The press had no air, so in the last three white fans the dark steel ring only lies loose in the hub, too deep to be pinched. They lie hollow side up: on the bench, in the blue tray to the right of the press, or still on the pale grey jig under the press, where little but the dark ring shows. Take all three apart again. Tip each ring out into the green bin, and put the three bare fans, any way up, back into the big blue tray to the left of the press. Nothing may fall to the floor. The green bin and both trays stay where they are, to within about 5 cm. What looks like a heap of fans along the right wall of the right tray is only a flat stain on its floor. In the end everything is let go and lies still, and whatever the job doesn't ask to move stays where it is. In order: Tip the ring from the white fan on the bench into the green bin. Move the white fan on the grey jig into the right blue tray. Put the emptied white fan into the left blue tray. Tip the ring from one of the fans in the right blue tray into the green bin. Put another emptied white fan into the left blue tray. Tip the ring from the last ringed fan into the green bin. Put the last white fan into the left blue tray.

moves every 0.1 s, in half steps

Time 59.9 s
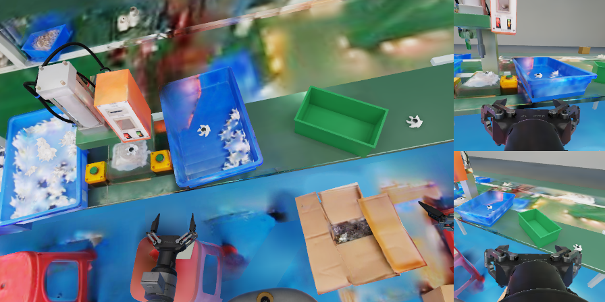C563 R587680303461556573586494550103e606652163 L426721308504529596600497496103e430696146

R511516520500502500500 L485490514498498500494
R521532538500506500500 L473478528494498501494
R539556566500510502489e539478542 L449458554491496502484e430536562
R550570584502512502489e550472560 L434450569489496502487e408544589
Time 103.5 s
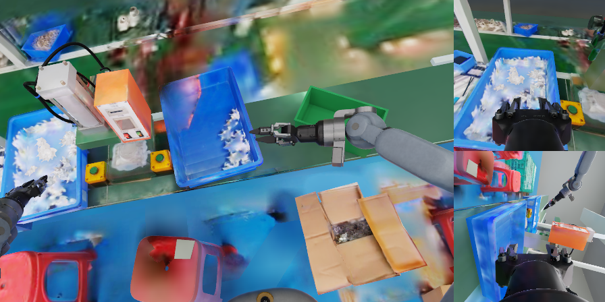C563 R486696355402518512480403485065e604637277 L318705335478567571595498531041e351639193

done
